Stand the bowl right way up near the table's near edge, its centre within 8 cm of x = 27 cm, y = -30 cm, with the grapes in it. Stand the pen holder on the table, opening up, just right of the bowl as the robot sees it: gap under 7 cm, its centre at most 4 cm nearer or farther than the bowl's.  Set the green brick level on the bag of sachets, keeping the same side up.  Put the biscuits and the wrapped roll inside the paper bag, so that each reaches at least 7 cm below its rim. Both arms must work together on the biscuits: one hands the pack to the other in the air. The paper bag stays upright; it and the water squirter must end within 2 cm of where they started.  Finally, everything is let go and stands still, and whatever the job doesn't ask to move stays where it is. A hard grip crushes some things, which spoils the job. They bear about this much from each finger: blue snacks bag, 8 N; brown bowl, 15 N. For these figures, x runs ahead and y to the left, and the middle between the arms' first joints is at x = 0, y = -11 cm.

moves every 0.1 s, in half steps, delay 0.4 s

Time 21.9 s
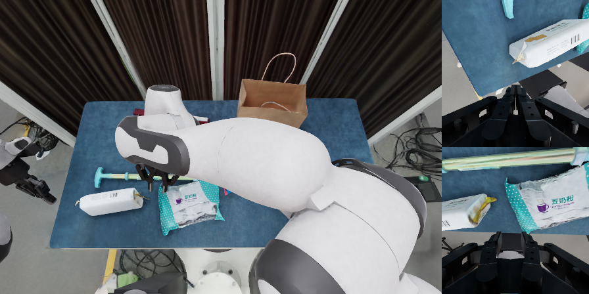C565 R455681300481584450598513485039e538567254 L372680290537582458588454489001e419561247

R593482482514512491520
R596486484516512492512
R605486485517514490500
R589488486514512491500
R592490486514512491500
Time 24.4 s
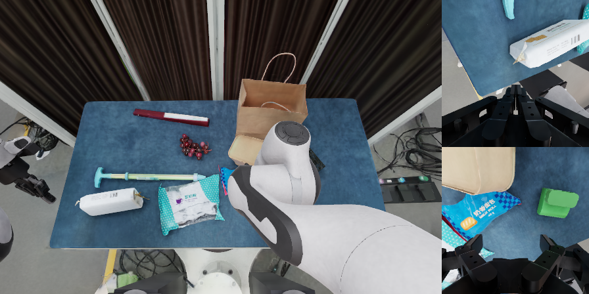C565 R535686300493599491588502452085e554550215 L372680291537582458588455489001e419561248

R564516487506500495500
R554514487505500494500
R547512490504498495500
R540510490504498495500
R537508490
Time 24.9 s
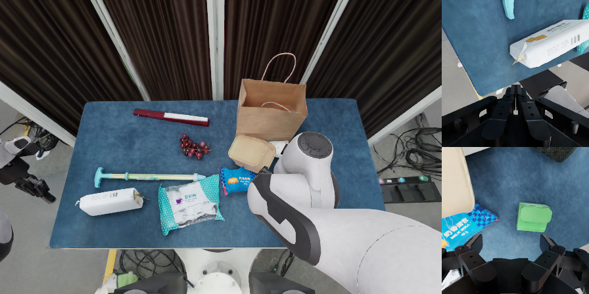C565 R548690300497600497586501448085e556550215 L372680291537582458588455489001e419561248

R534510490
R534510490501498496500
R534510490
R529510491
R523508489
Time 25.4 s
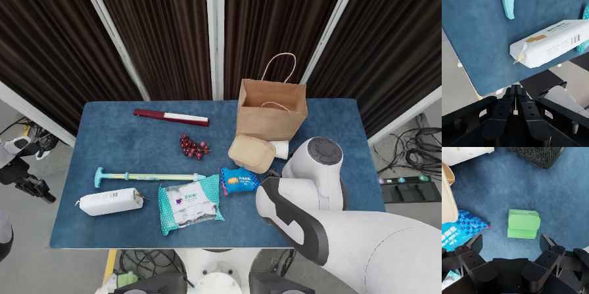C565 R554692300498600499585501447085e556550215 L372680291537582458588455489001e419561248

R517508490
R514508491
R514508491
R514508491
R513506492
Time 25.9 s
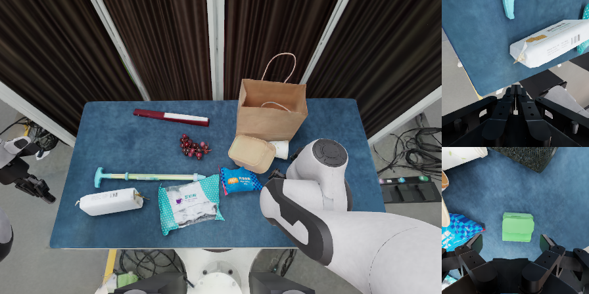C565 R556692299499600499584501446085e557550215 L371680291537582458588455489001e419561248

R508504496
R503502500
hold
hold
hold
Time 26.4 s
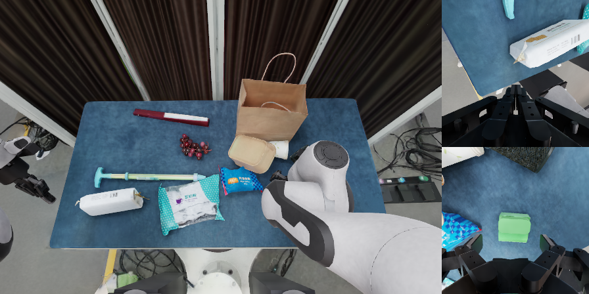C565 R558693298500600499585500448085e557550215 L371680291537582458588454489001e419561248

R499510502501502498500
R499520502501504498500
R498542499500510500500
R497560498500514500500
R496568499500514500500
R496568499497512500500
R494560501497510500500
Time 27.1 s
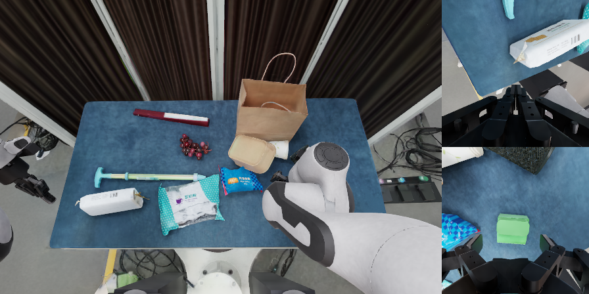C565 R559694299500600500585500448085e557550218 L371680291537582458588454489001e419561248

R495552504497508500500
R494538508499506502500
R493528510
R495516511500506500460
R496508512500506500460
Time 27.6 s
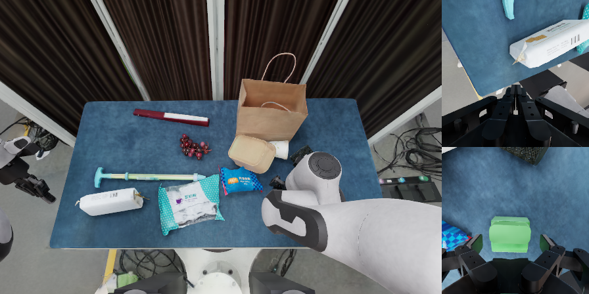C565 R559705297500600500583500445085e559552228 L372680291537582458588454489001e419561248

R498502513500506500460
R498500513500506500460
R498500513500506500460
R496502512500506500460
R497502510498504499460
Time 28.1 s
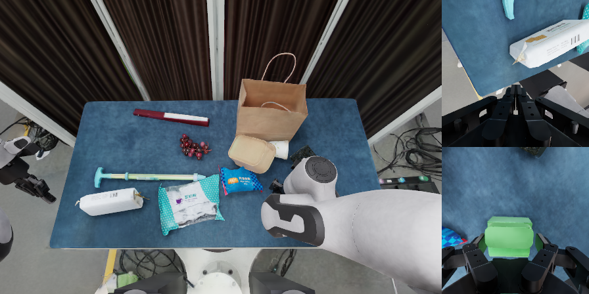C565 R559708297500600500583500444061e560553233 L372680291537582458588454489001e419561248

R497502508497502500460
R499502504
hold
hold
R498502496
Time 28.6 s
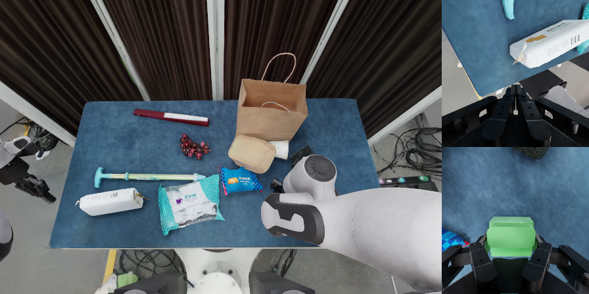C565 R558708298500600501582500443059e560553233 L372680291537582458588454489001e419561248

R498490496
R496478495
R495446494
R492416491
R492382491
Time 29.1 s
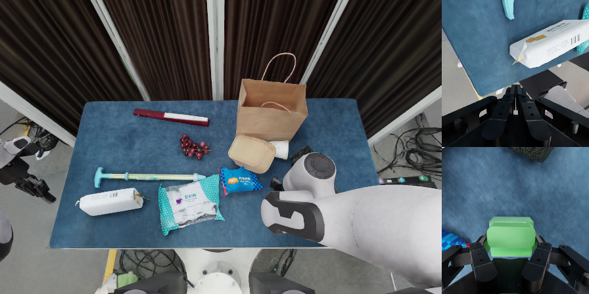C565 R558708299500600500582500443059e560553233 L372680291537582458588454489001e419561248

R492360491506496499490
R489354487508496499490
R486356485507496500490
R486386482507496500490
R487412481506494502490
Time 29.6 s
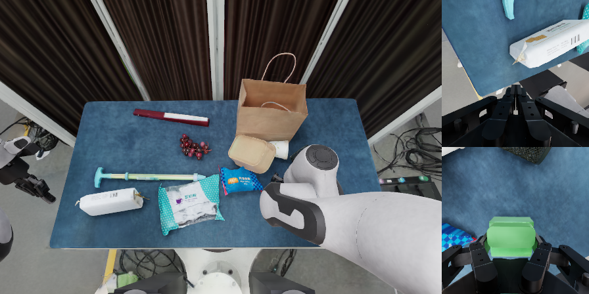C565 R558698299500600496581498441059e558551223 L372680291537582458588454489001e419561248

R490448483505494504490
R492472484503496502490
R492486487
R492492487
R492492487
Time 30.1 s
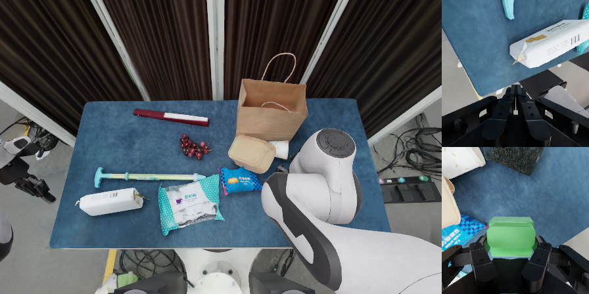C565 R557679299501600499581498441059e555550203 L372680291537582458588454489001e419561248

R492492487
R492492487
R495494489
R500496490
R502498494
hold
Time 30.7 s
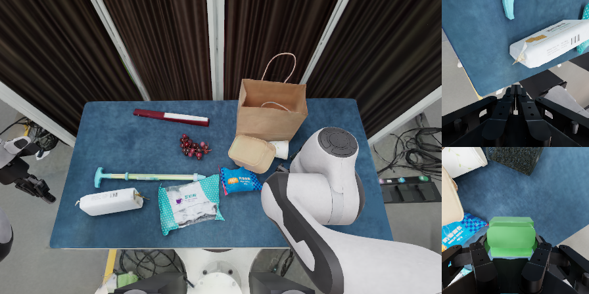C565 R556678298501600499581499442059e554550200 L372680291537582458588454489001e419561248

hold
hold
hold
hold
hold
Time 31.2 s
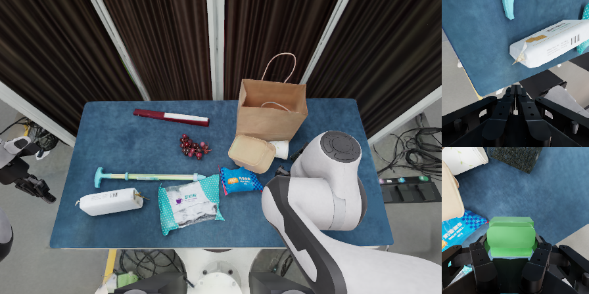C565 R556677297500600500582500442059e554551197 L372680291537582458588454489001e419561248

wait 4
R489502502499504502490
R477502501499510502490
R448502499500524500490
R424500499498538499490
R434500499500532497490
R427498498500536497490
R421498499500542497490
R433496503501538498490
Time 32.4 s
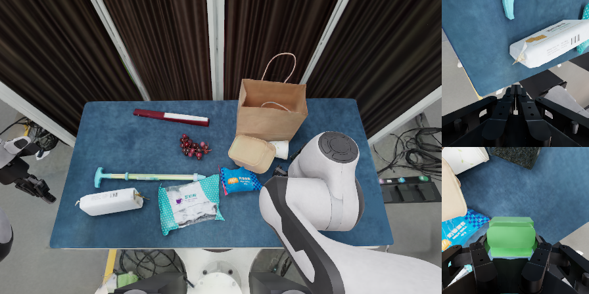C565 R551677296499600500576501436059e554551197 L372680291537582458588454489001e419561248

R423496503501542498490
R416496503498546499490
R430498503498538499490
R422498502498540499490
R416498500498546499490
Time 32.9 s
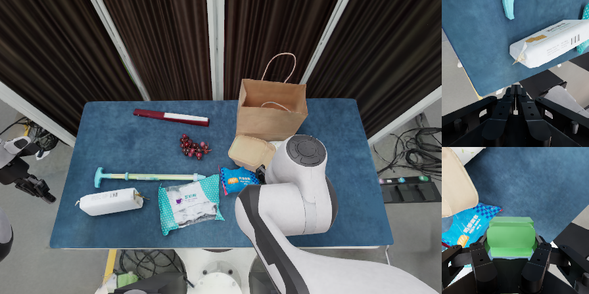C565 R536677295499600500559501419059e552551197 L372680291537582458588454489001e419561248

R427498501498540499490
R420498501498542499490
R416500500497546500490
R427500501497538500490
R420500501497540500490
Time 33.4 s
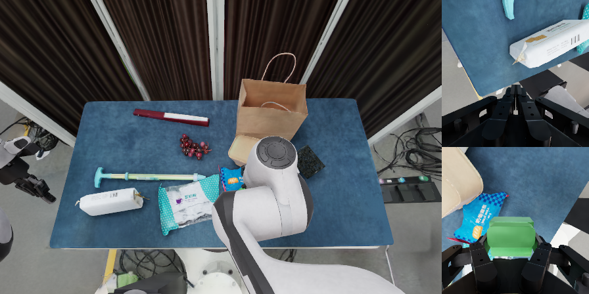C565 R523677294500600501539501408059e550551198 L372680291537582458588454489001e419561248

R414500499497546500490
R427500501497540500490
R420500501496542499490
R416500500496546499490
R430500503497538498490
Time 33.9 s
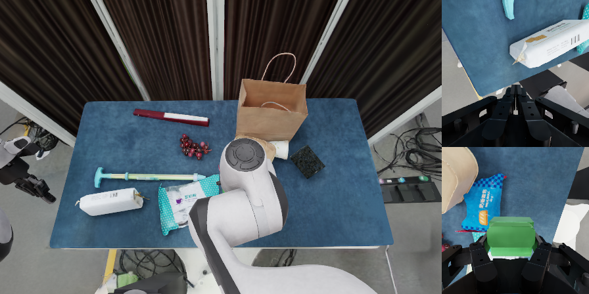C565 R510677294499600501516501401059e548551200 L372680291537582458588454489001e419561248

R425500504497540498490
R424500506498544496490
R437500508498538496490
R430500508498540496490
R422502508498544496490
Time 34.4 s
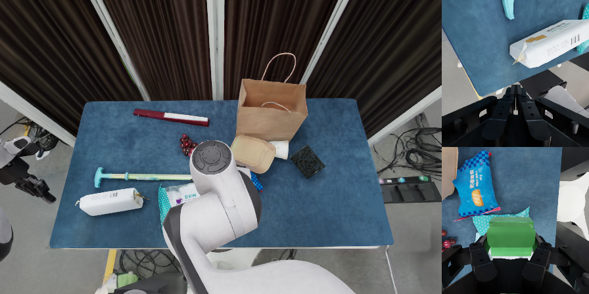C565 R495676292498600500492500400059e546551205 L372680291537582458588454489001e419561248

R437502508498538496490
R432510507497536498490
R430520508497538498490
R431540509497534498490
R434560509497526500490
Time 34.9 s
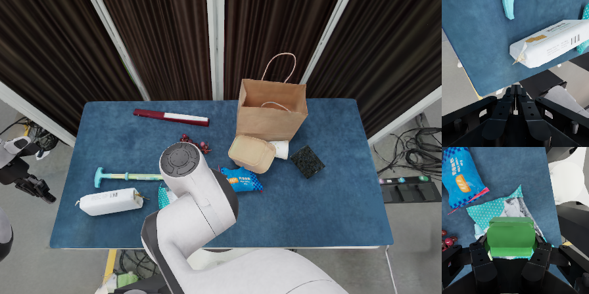C565 R481676291499600501468501405059e544551212 L372680291537582458588454489001e419561248

R443576510498518503490
R453580510496512505490
R460574508496506505490
R466562510498504503490
R470548510
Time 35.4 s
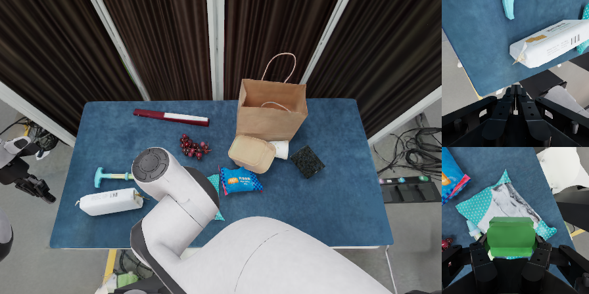C565 R472682290502600501453502412059e544553225 L372680291537582458588454489001e419561248

R473538513
R478524513
R481518513505504504490
R483516513505502504490
R485518514
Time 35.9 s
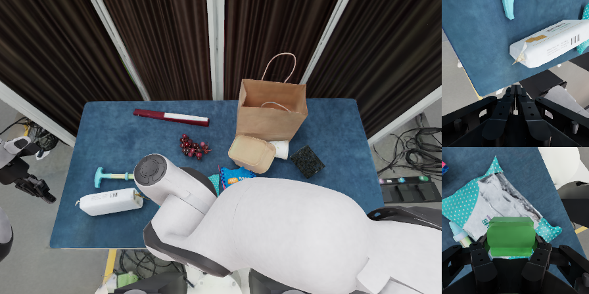C565 R469694290501600498451499413059e544558241 L372680291537582458588454489001e419561248

R486516512
R486516512
R486514512
R486510512503502502526
R486506512503502502526
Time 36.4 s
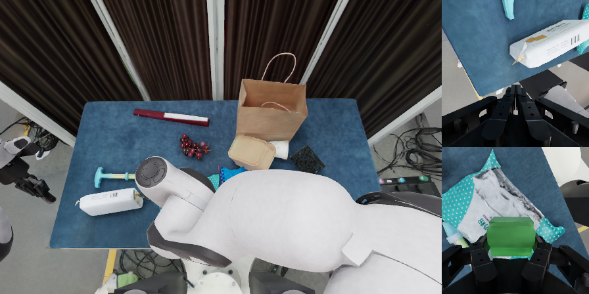C565 R468698290501600498451499413059e544560244 L372680291537582458588454489001e419561248

R486504512503502502526
R486502512505502504519
R488500513505502504510
R489500512
R492500507
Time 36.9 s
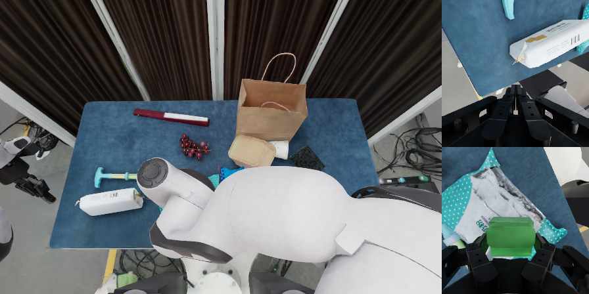C565 R468699290501600498451499413075e543561246 L372680291537582458588454489001e419561248

R495500504
hold
hold
hold
hold
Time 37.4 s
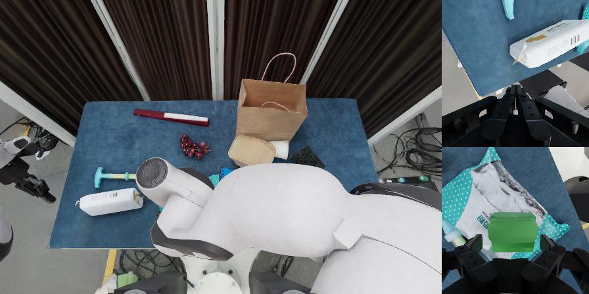C565 R466699291500600500450500413085e543561247 L372680291537582458588454489001e419561248

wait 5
R502488501
R502478501
R503448500
R504418498
R520398497500504500500
R539390501499508502500
R569404501500514507500
R596424501499520512500
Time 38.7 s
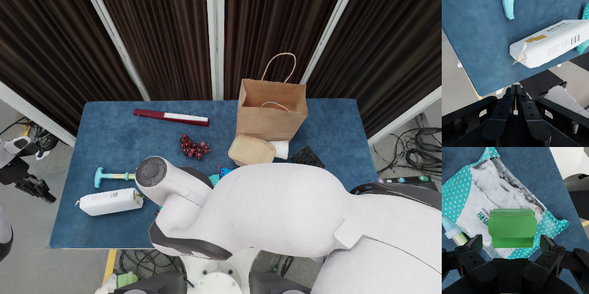C565 R464696292497600499449498414085e544560244 L372680291537582458588454489001e419561248

R595456495501518506500
R606472494502520507500
R608478492499524512500
R598482492499522512500
R604478497499526514500
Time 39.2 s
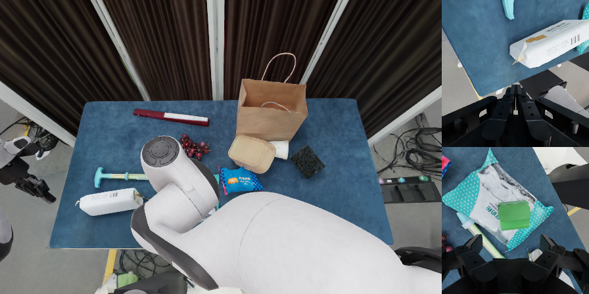C565 R469679295488599498440491420085e545553227 L372680291537582458588454489001e419561248

R602474496500528517500
R587478490500522517500
R590476489499524519500
R593476489497526520500
R581480485499522519500
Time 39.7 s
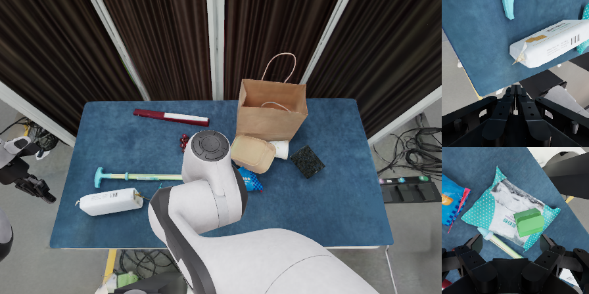C565 R484675297477597500428483432085e545551211 L372680291537582458588454489001e419561248

R584480487499524522500
R587480487497528525500
R572482486499522522500
R577482487498524523500
R580480489498526526500
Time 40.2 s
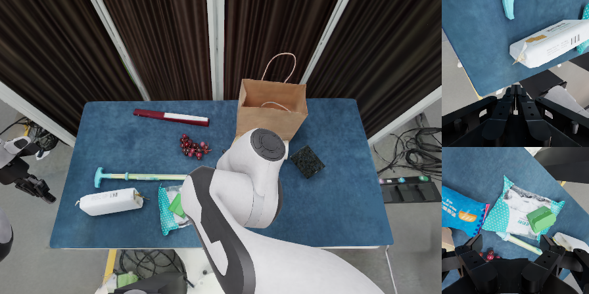C565 R499671300466594504420473446085e547551202 L372680291537582458588454489001e419561248

R568484488499522524500
R576484491501524526500
R581484495500528527500
R565488493499522524500
R570492499501526526500
